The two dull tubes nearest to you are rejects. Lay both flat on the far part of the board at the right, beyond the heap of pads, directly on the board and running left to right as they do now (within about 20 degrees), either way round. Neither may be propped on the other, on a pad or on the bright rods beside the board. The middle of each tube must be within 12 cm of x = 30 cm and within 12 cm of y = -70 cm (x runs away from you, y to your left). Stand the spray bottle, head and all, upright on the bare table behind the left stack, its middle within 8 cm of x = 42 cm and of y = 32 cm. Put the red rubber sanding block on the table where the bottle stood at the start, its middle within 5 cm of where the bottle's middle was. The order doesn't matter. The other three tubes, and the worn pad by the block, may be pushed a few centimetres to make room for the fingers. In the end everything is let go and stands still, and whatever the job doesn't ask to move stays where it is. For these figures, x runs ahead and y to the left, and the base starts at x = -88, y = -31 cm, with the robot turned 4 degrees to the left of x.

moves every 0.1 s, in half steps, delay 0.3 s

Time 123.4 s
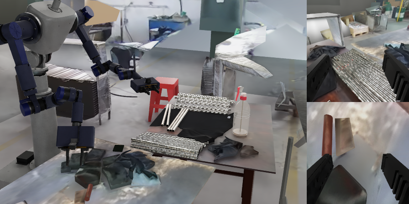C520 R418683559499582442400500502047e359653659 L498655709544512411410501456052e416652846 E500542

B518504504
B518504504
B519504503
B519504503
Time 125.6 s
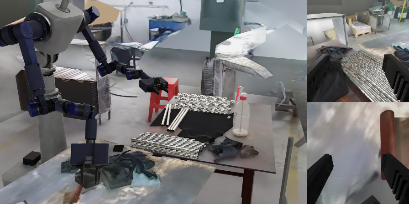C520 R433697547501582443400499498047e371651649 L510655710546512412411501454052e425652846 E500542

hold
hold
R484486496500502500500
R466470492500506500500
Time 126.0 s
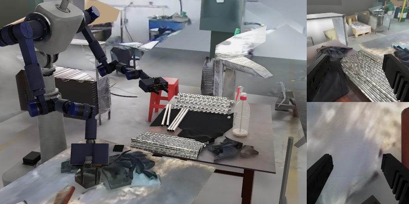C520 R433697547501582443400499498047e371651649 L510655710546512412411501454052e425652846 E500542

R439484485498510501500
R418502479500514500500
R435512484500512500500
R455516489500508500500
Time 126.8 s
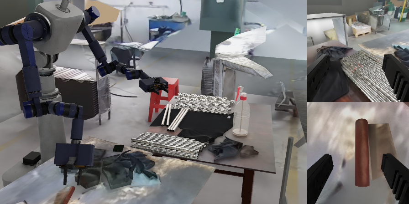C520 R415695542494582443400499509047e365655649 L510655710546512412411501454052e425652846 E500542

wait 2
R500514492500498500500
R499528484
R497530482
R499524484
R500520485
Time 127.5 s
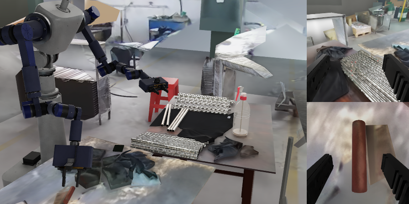C520 R415698541495582443400500508047e364655648 L510655710546512412411501454052e425652846 E500542

R498518486
R498510492500498500460
R499502496500498500460
R499500498500500500466
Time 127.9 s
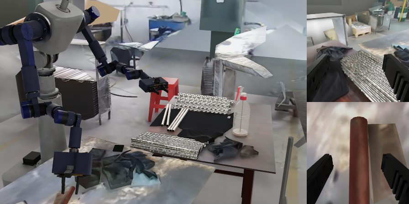C520 R415703538495582443400499508047e363654647 L510655710546512412411501454052e425652846 E500542

R500500500498500501481
R500500500498500501481
R500500500500500500481
R500484500
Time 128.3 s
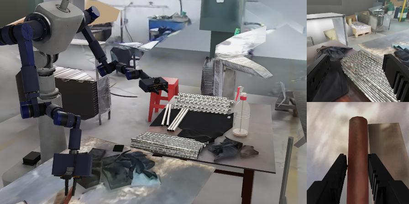C520 R415703537496582442400500507019e363654646 L510655710546512412411501454052e425652846 E500542

R500468500
R500446500
R500430500
R499428498
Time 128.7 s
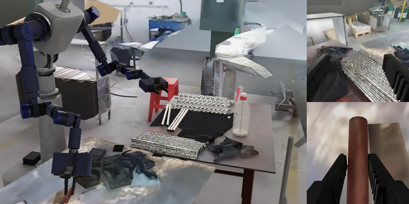C520 R415700537495582442400499507019e363654646 L510655710546512412411501454052e425652846 E500542

R499430498
R500450500
R500468500
R500484500
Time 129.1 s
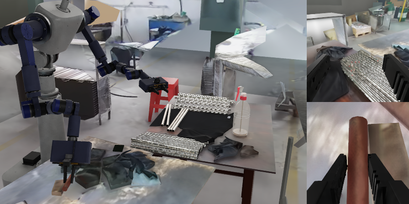C520 R415685537495582443400499507019e365653644 L510655710546512412411501454052e425652846 E500542

R500496500
hold
hold
B505501501
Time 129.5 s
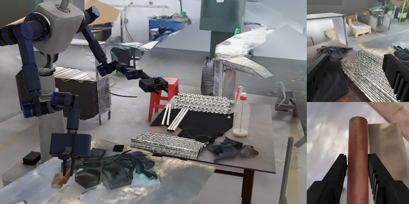C520 R415681537496582443400500507019e367652643 L510655710546512412411501454052e425652846 E500542

B510501502
B515502502
B518502503
B518502503
B518502503
B518502503
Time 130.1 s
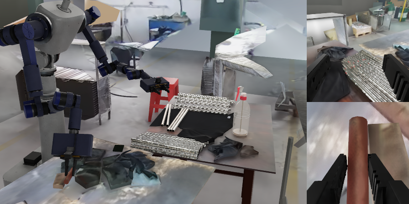C520 R418681537496582442400500507019e370652643 L513655710546512412411501454052e428652846 E500542

B518503504
B519503504
B519503504
B519502504
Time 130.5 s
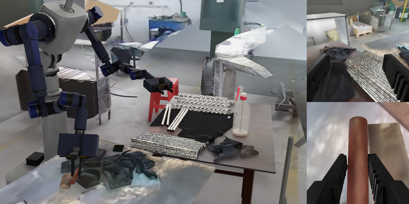C520 R424681537496582442400500506019e375652642 L518655710546512412412501453052e432652845 E500542

B518502503
B518502503
B518503503
B518503503
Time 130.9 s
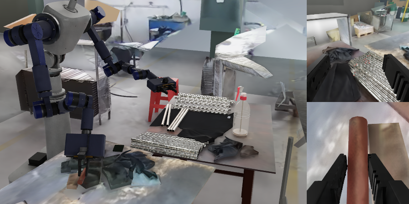C520 R431681536497582442400500505019e381652641 L523655711547512413412501453052e436652845 E500542

B519503504
B519502504
B519502504
B518502503
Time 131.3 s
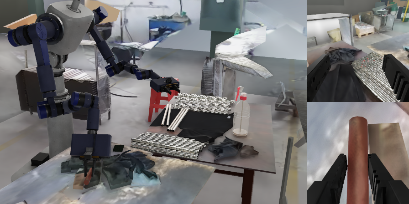C520 R437681536497582442400500505019e387652641 L528655711548512413412501452052e440652845 E500542

B518503503
B518503503
B518503504
B519502504
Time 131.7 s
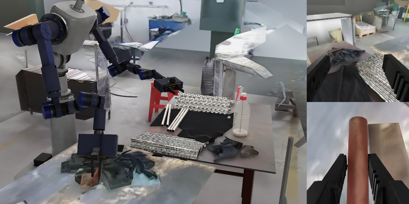C520 R443681536497582442400500504019e392652640 L533655712548512413413501452052e445652845 E500542

B519502504
B519502503
B518502503
B518503503
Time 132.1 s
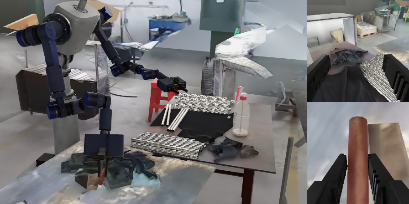C520 R450681536498582442400500503019e398652640 L538655712549512414413501451052e449652844 E500542

B518503503
B518503504
B519503504
B518502504
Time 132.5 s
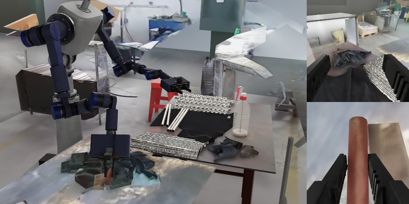C520 R456681536498582442400500503019e403652639 L543655712549512414413501450052e453652844 E500542

B518502503
B518502503
B518502504
B519503504
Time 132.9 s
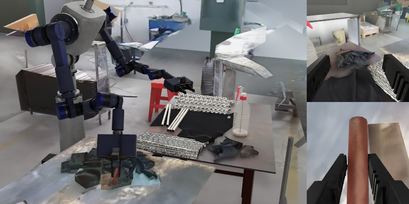C520 R462681536499582442400500502019e409652639 L549655713550512414414501450052e457652844 E500542

B519503504
B519503503
B519503503
B518502503
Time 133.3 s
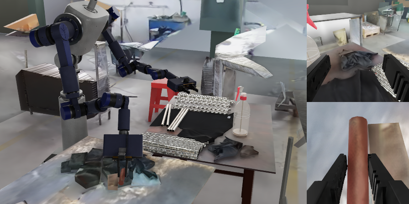C520 R469681535499582442400500501019e415652638 L554655714550512415414501449052e461652844 E500542

B518502504
B518502504
B518502503
B519503503
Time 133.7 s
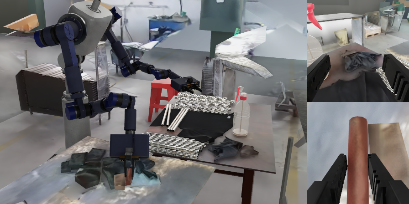C520 R475681535499582442400500501019e420652638 L559655714551512415414501449052e466652844 E500542

B519503504
B519503504
B519503503
B518502503
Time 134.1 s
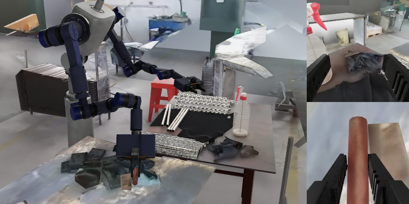C520 R481681535500582442400500500019e426652637 L564655715552512415415501448052e470652844 E500542

B518502504
B518502504
B518502504
B519503504
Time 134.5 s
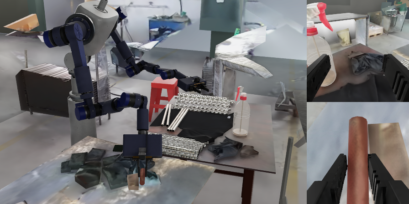C520 R487681536500582442400500499019e432652637 L569655715552512416415501448052e474652844 E500542

B519503503
B519503503
B519503503
B518502503
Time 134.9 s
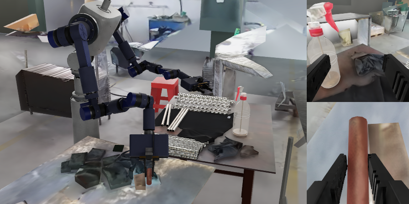C520 R494681536501582442400500499019e437652637 L574655716553512416415501447052e478652844 E500542

B518502503
B518502504
B518502504
B519503504
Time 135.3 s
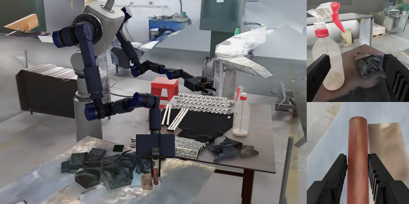C520 R500681536501582442400500498019e443652637 L579655717553512416416501446052e483652844 E500542

B519503504
B519503503
B519503503
B518502503
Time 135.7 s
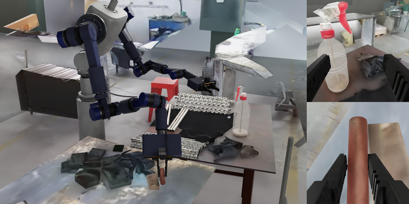C520 R506681536501582442400500497019e448652637 L584655718554512417416501446052e487652844 E500542

B518502503
B518502504
B518502504
B519503504
